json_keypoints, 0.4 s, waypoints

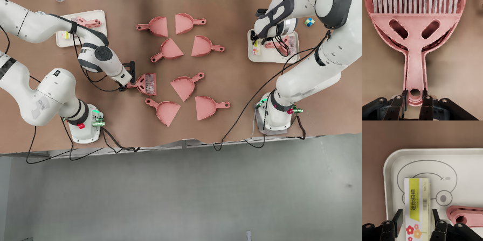R 379 -491 33, 0 0 -100, -12 -99 0, 50. L 169 306 16, 0 0 -100, -100 0 0, 24. Camera -315 8 1161, 22 -1 -98, -7 -100 -1
{"right": {"points": [379.3, -490.6, 153.4, 382.8, -455.8, 33.4, 374.6, -525.8, 33.5]}, "left": {"points": [169.6, 306.6, 136.5, 147.4, 306.3, 16.5, 191.4, 306.5, 16.4]}}

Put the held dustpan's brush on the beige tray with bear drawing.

{"right": {"points": [378.4, -490.4, 240.1, 382.3, -455.7, 120.0, 374.1, -525.4, 120.1]}, "left": {"points": [169.3, 306.5, 136.5, 159.3, 306.2, 16.5, 179.3, 306.3, 16.5]}}
